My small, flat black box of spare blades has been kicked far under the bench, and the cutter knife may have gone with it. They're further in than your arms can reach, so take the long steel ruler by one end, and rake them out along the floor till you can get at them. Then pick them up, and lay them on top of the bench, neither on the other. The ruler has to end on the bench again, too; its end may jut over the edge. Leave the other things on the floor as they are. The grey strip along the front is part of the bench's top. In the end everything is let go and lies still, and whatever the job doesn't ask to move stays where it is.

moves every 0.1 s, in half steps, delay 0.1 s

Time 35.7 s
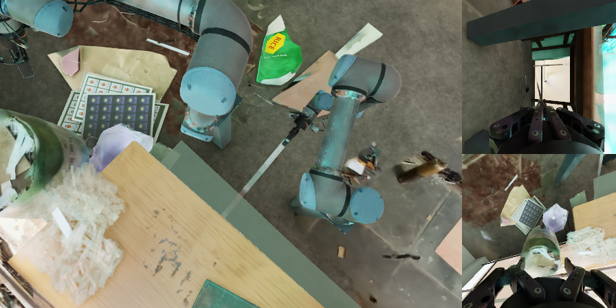C580 R352696349464592484548504413088 L569875329438528427482404479004

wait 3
L494504499
L479514490503500498496
L454530475506500494496
L427550455507498488496
L399566435509498484496
L376578412509498482496
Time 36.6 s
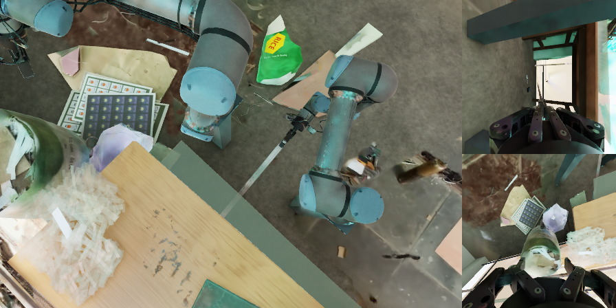C580 R352696349464592484548504413088 L563879325439532427479405477004

L360584392512498482496
L348584371514498481496
L346580353515498483496
L349570339516498484496
L357556326516500487496
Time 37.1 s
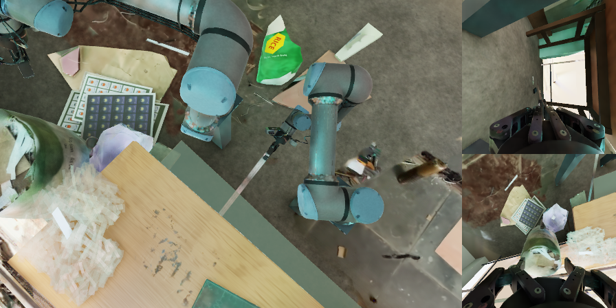C580 R352696349464592484548504413088 L538893305444543430469410469004

L370542320514500493496
L386526319513500494496
L404512324511498498496
L421500336509498499496
L438492356508498502496
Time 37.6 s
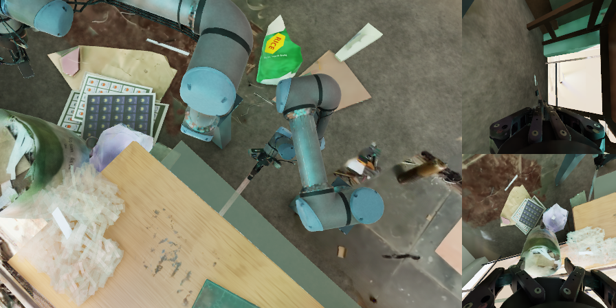C580 R352696349464592484548504413088 L521897279446550432467413463004

L453488380506498501496
L469488410
L481492443
L489494466
L495498482
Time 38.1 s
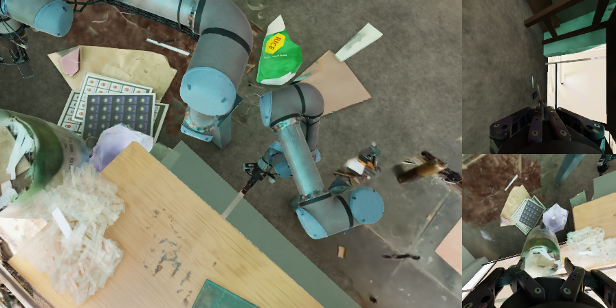C580 R352696349464592484548504413088 L517895267446551433468414461004

L498498489
L499500496
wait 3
L502512499
L503524501
L502536503
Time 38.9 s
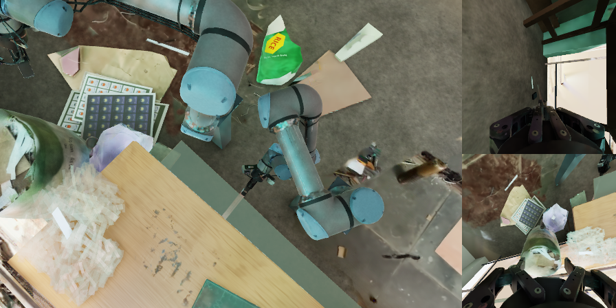C580 R352696349464592484548504413088 L517896266446551433468414461004

L503544505
L503536505
L503538505
L503538505
L503542505
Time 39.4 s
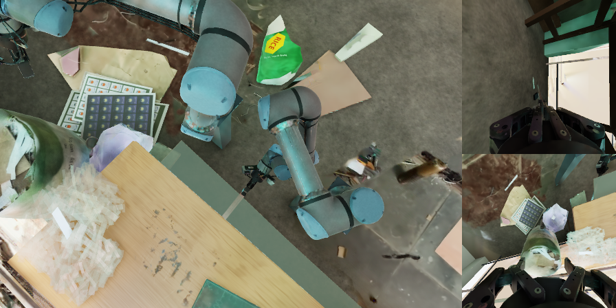C580 R352696349464592484548504413088 L517901266446551433468414461004

L504546507
L503538505
L510526515
L516516523
L523508530
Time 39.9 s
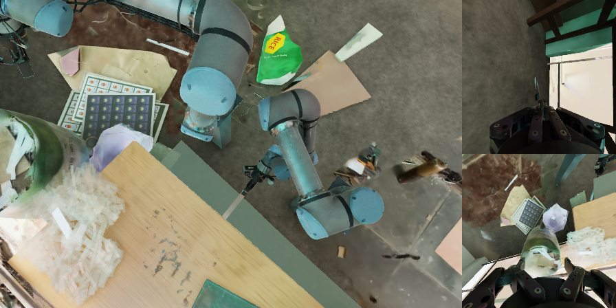C580 R352696349464592484548504413088 L518907267446551433468414461004

L527504537
L528502539
L527502544
L527500544
L528500546
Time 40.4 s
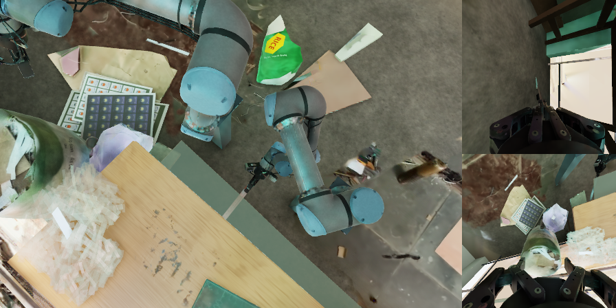C580 R352696349464592484548504413088 L522907272446551433468414461004

L528500546
L530500548
L530500548
L527500544
L528494542
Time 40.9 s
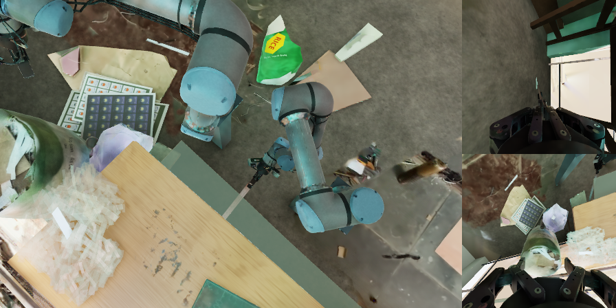C580 R352696349464592484548504413088 L526907278446551433468414461004

L527488540
L527484540504500499497
L527480540
L528478539506500498497
L528476539
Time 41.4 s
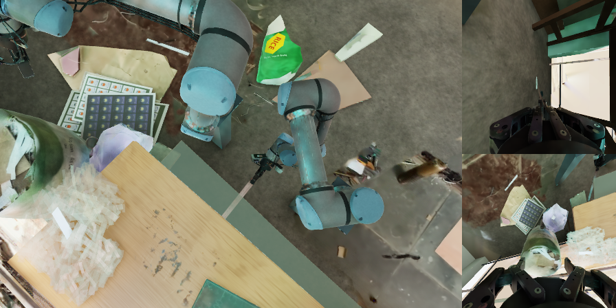C580 R352696349464592484548504413088 L530905283446552433467414460004

L530476538505500497497
L524480532
L524480532
L525480534505500497497
L526478535
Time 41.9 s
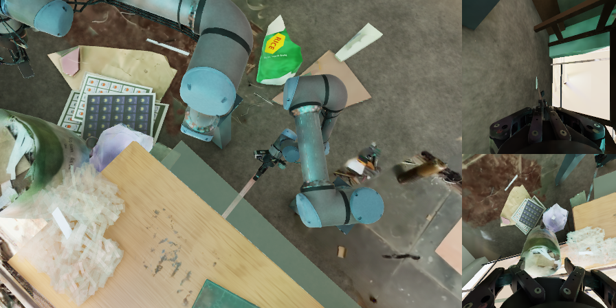C580 R352696349464592484548504413088 L534902287447554434466416459004

L529478536505500497497
L530476538505500497497
L530476538505500497497
L530476538505500497497
L524480532
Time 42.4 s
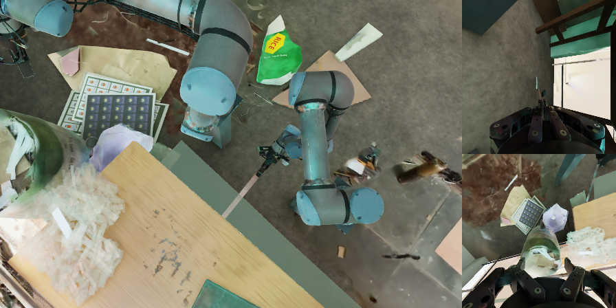C580 R352696349464592484548504413088 L538899292448556436465417457004

L524480532505500497497
L524480532
L526478535505500497497
L529476536
L530476538505500497497
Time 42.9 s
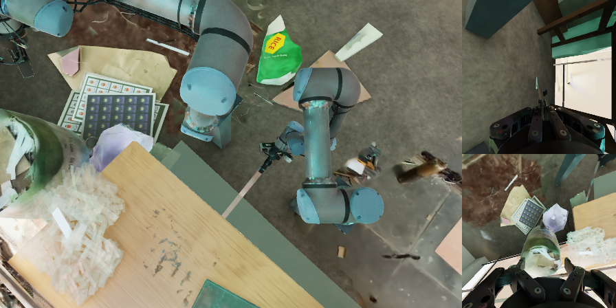C580 R352696349464592484548504413088 L541896297448558437463419455004

L530476538505500497497
L530476538505500497497
L526480531
L526480531505500497497
L527480533
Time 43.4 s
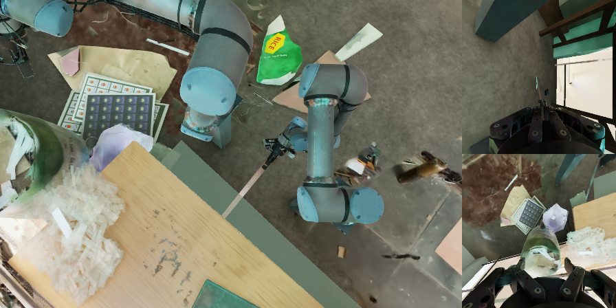C580 R352696349464592484548504413088 L545892302449560438462420453004

L528478534505500497497
L529476536505500497497
L530476538505498497497
L530476538505498497497
L530476538505498497497
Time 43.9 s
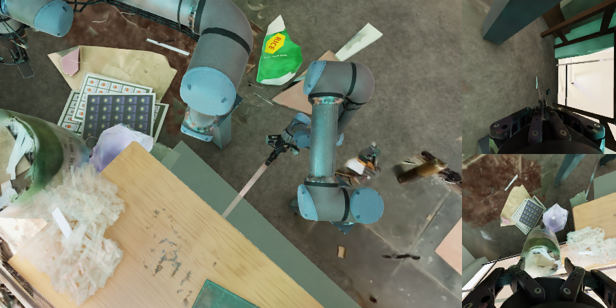C580 R352696349464592484548504413088 L549889306450562440461422452004

L524480532
L524480532505500497497
L525480534
L528478534505500497497
L529476536505500497497
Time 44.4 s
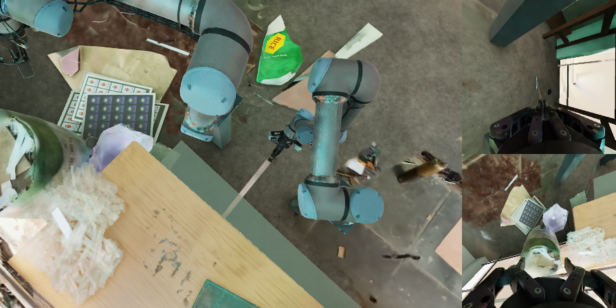C580 R352696349464592484548504413088 L553886311452565441460424450004

L530476538505500497497
L530476538504500495497
L530476538504500495497
L526480531505500497497
L527480533505500497497
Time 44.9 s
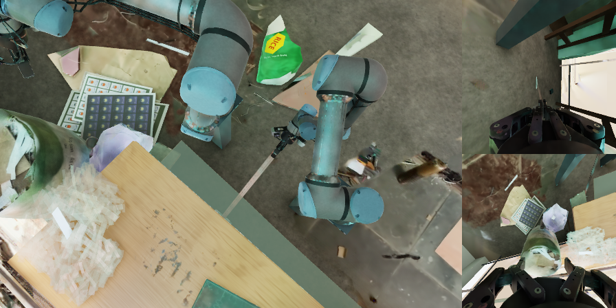C580 R352696349464592484548504413088 L557883316453567442458426448004

L527480533505500497497
L528478534505500497497
L529476536505500497497
L530476538505500497497
L532476537505500497497
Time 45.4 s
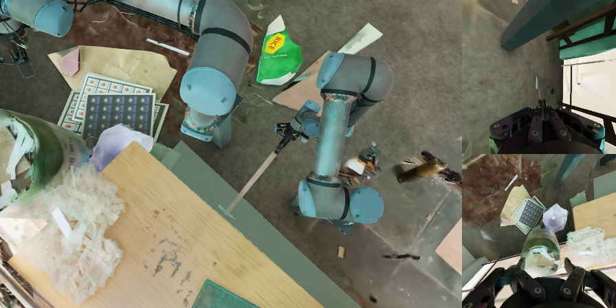C580 R352696349464592484548504413088 L560880321454569444457427447004

L532476537507500496497
L527480533505500497497
L527480533505500497497
L527480533505500497497
L528478534505500497497
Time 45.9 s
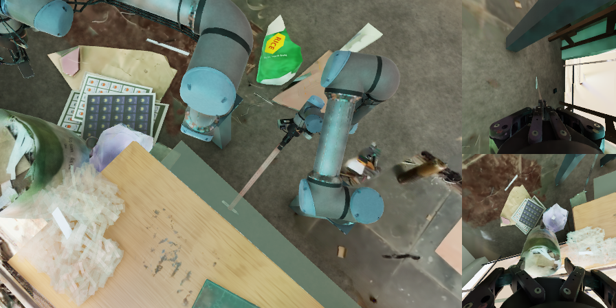C580 R352696349464592484548504413088 L564877325455571445455429445004

L530478538505500497497
L531478539507500496497
L531478539507500496497
L531476539506500494497
L527480533505500497497
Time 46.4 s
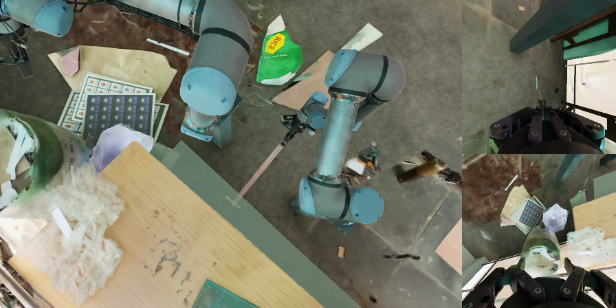C580 R352696349464592484548504413088 L568874330456573447454432443004

L528480534505500497497
L528480534
L529480536505498497497
L530478538505498497497
L531478539506498494497
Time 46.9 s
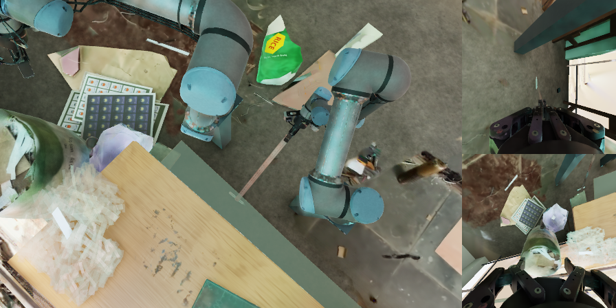C580 R352696349464592484548504413088 L572871335458575449453434442004

L531476539506500494497
L534476540506500494497
L528480534505500497497
L528480534505500497497
L528480534505500497497
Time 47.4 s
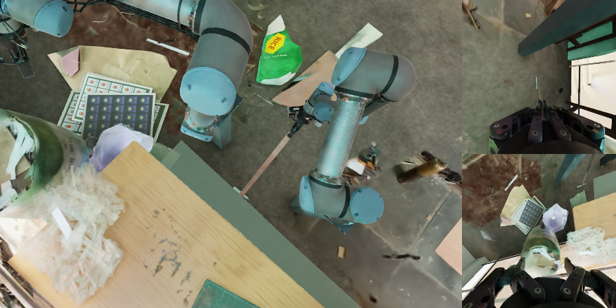C580 R352696349464592484548504413088 L576868340460577451451436440004

L529480536505500497497
L532478537507500496497
L533478538507500496497
L533478538507500496497
L534478540507500496497
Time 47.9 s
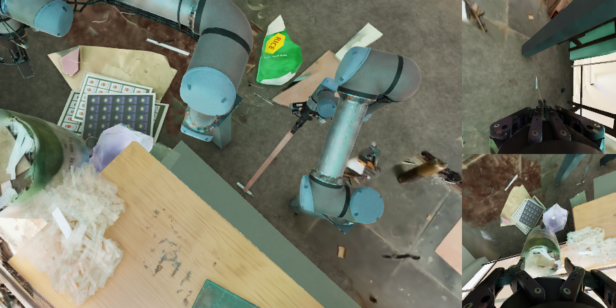C580 R352696349464592484548504413088 L580865344461579452450439439004

L528480534505500497497
L528480534505500497497
L528480534505500497497
L529480536505500497497
L531480539507500496497
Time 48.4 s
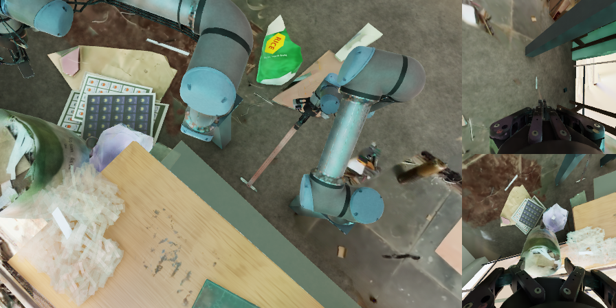C580 R352696349464592484548504413088 L584863350463581455449441437004

L533478538507500496497
L534478540506500494497
L534478540506500494497
L528482534504500495497
L528482534505500497497
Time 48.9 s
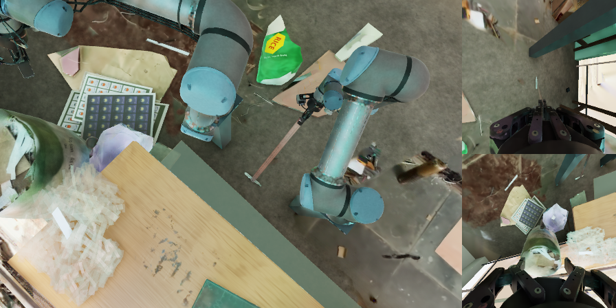C580 R352696349464592484548504413088 L588860354464583457448444436004

L528482534505500497497
L532480537507500496497
L533478538507498496497
L534478540507498496497
L534478540507500496497
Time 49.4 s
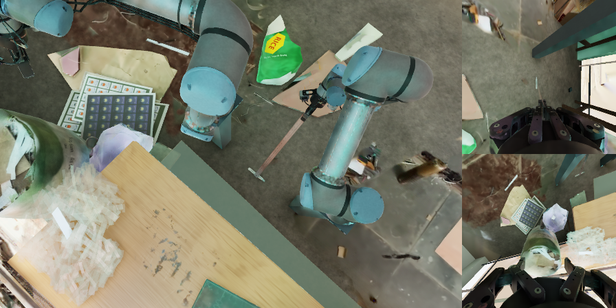C580 R352696349464592484548504413088 L592858359466584459447446434004

L533480538507500496497
L528482534507500496497
L521474524
L514466517
L508458509
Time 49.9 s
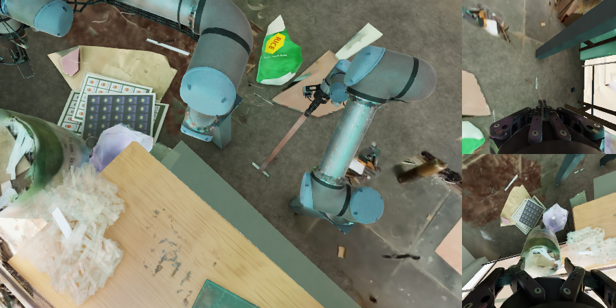C580 R352696349464592484548504413088 L595855363468586461446449433004

L505452504
L502450499
L502448499
L502452499
L502464499
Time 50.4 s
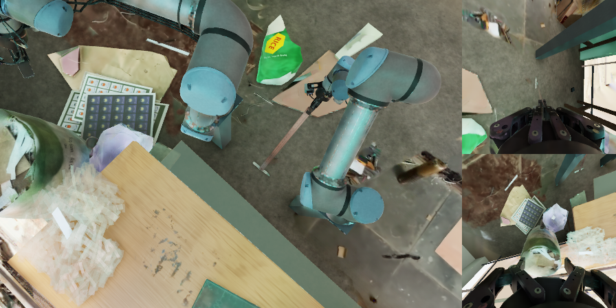C580 R352696349464592484548504413088 L596848364468586461446450433004

L502474499
L501484502
L501490502
L501494502
L501496502
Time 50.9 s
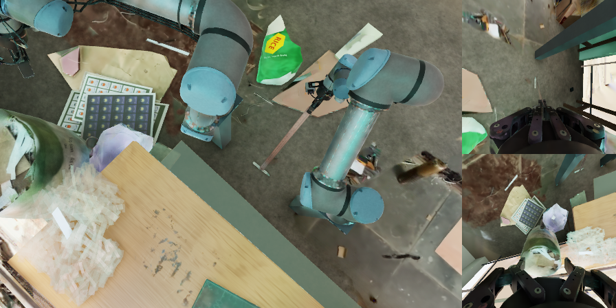C580 R352696349464592484548504413088 L595845363468586461446450433004

hold
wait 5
L481506493498502504497
L432518474492506513497
L360534442485514527497
L284546404472524541497
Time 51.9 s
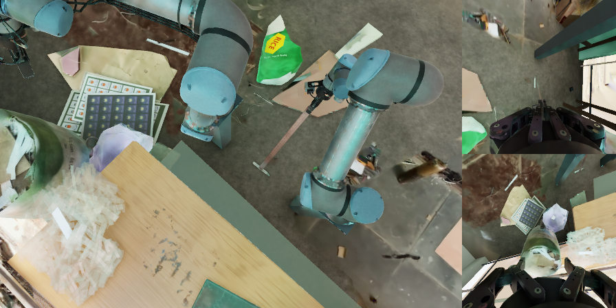C580 R352696349464592484548504413088 L591846362465585461446448434004

L311538412476520536497
L272534386467528544497
L252526363457532548497
L299518387463528539497
L288510370456532539497
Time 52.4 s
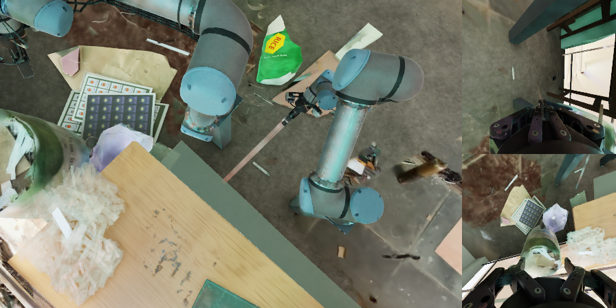C580 R352696349464592484548504413088 L557851346442567454453426451004

L301500368454532536497
L315494371453532534497
L351492393460526527497
L399492425472518519497
L440496454483512511497
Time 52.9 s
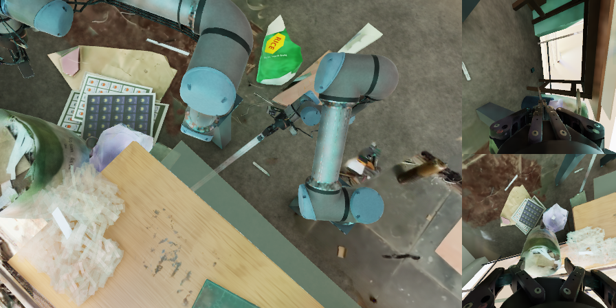C580 R352696349464592484548504413088 L530851328425545452461411477004

L469498475492506506497
L486500486495504503497
L493500493
L497500495
hold
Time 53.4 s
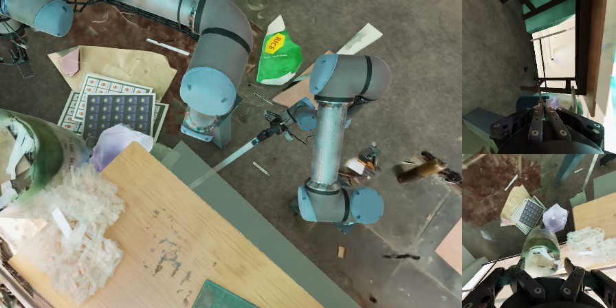C580 R352696349464592484548504413088 L527851325423542453463409480004

hold
hold
L492510498502498499497
L467534491502494496497
L427570474504488492497
L383610451506482491497
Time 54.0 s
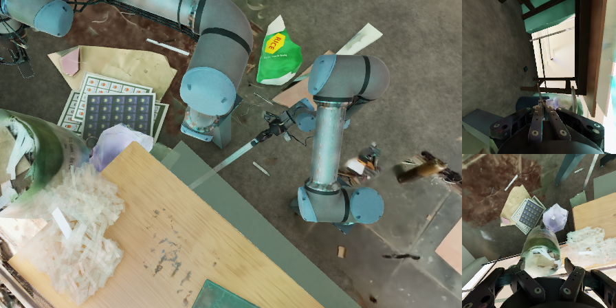C580 R352696349464592484548504413088 L523854324424543451462410479004

L341646414508476490497
L311672372509472492497
L347638386507478493496
L342644351507476496497
L348644316506474498497
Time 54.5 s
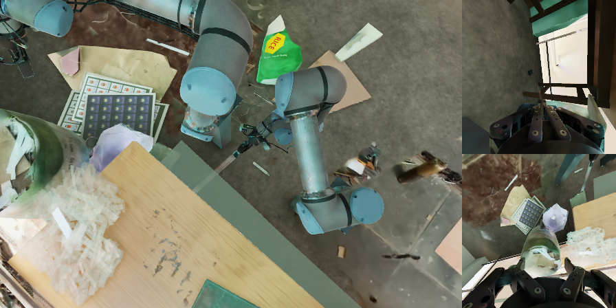C580 R352696349464592484548504413088 L499876307433548444461412472004

L380612347504478499497
L388614318506476501497
L404606307504476502497
L420598305502478503497
L442578334502482503496
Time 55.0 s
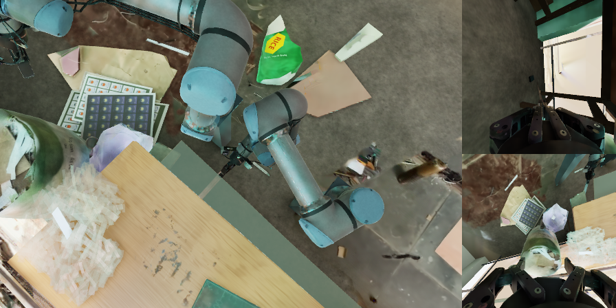C580 R352696349464592484548504413088 L483892283439549438465413466004

L464552385502488503496
L479530430501492502496
L488516465
L494508484
L497504495
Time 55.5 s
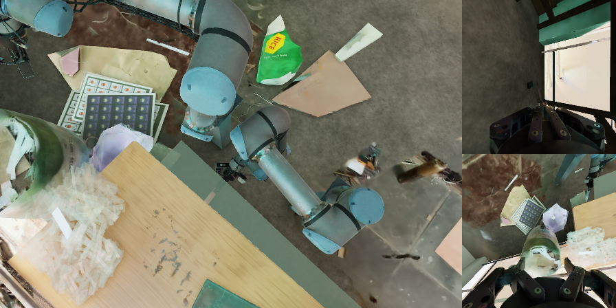C580 R352696349464592484548504413088 L479899268442549435467413464004

hold
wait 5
L499510503
L499522503
L499534503
L501544502
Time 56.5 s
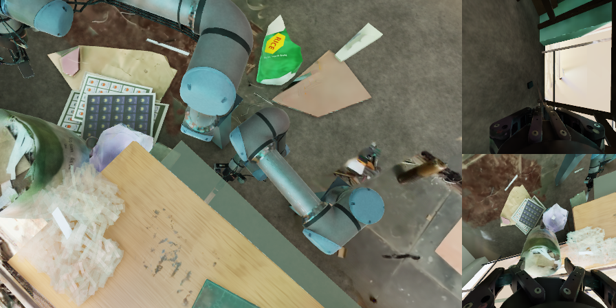C580 R352696349464592484548504413088 L479900268442549435468413463004

L501548502
L502550503499500503496
L502550503
L506538513
L513526523
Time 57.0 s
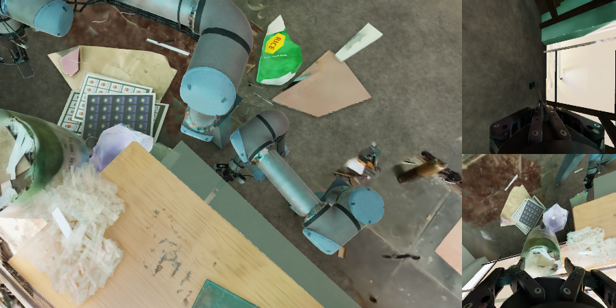C580 R352696349464592484548504413088 L479907269442549434468413463004

L518514531
L522508536
L524504539500502500496
L523502542
L525498544
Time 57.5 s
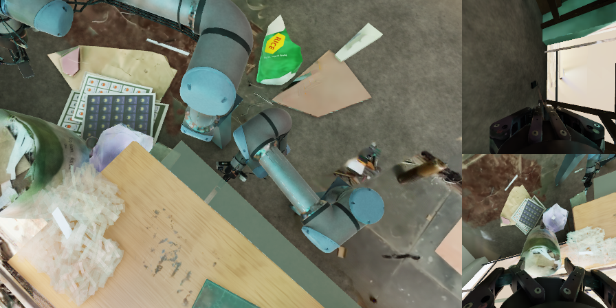C580 R352696349464592484548504413088 L481909274442548435469412463004

L529496540502502499496
L531494539
L533494538502504499496
L534494537
L534494537
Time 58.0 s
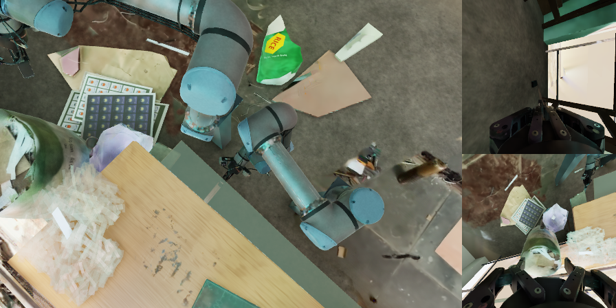C580 R352696349464592484548504413088 L486909280441549436468413463004

L534494537
L530494530499502498496
L531488528501502497496
L529484526502504496496
L531480525
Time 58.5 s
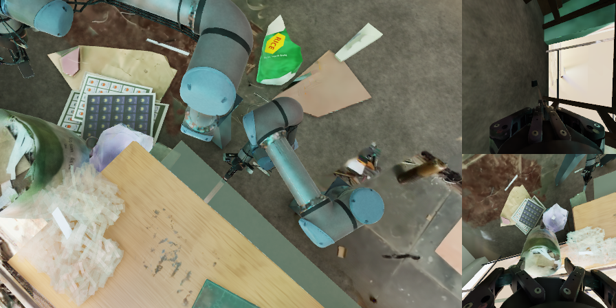C580 R352696349464592484548504413088 L491908284441549436467413464004

L534478525503504498496
L535476527505504497496
L537476526505504497496
L537474526505504497496
L533478524
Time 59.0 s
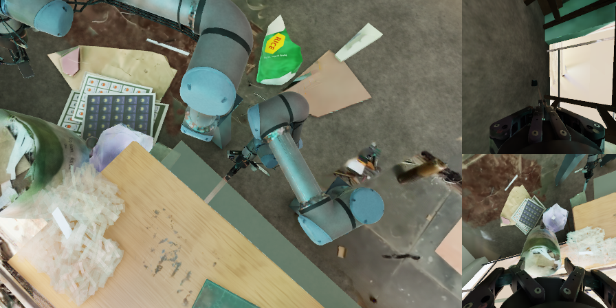C580 R352696349464592484548504413088 L496905288440552439464414463004

L532478522502502496496
L533478521502502496496
L537476519502502496497
L538476518504502495496
L539474519505504497496
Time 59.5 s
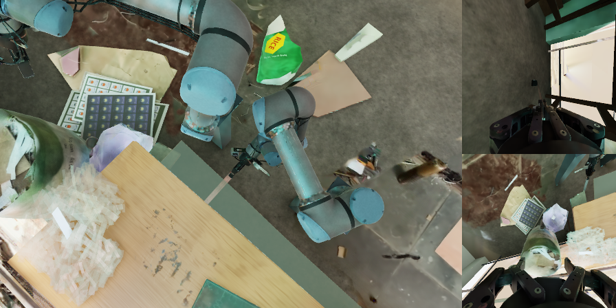C580 R352696349464592484548504413088 L501901291440554440462416462004

L539474519505504497496
L539474519505504497496
L536478517
L536478517502502496496
L537478516502502496496
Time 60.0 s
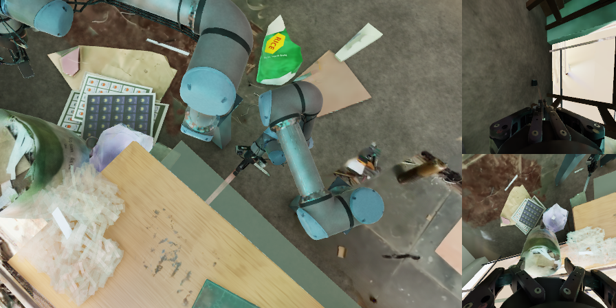C580 R352696349464592484548504413088 L507898294440556443460417461004

L539478515504502495496
L540476517504504495496
L540476517505504497496
L540476517505504497496
L542476515505504497496
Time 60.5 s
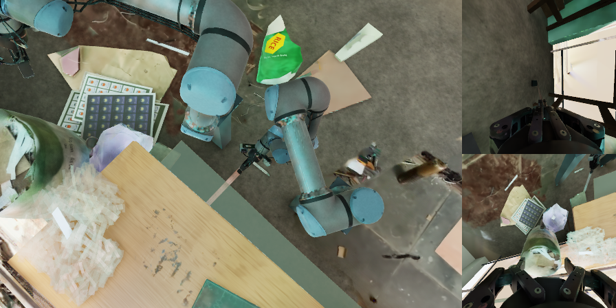C580 R352696349464592484548504413088 L512895296441558444458419460004

L536478514
L537478516
L537478516502502496497
L540478517502502496496
L542476515504502495496
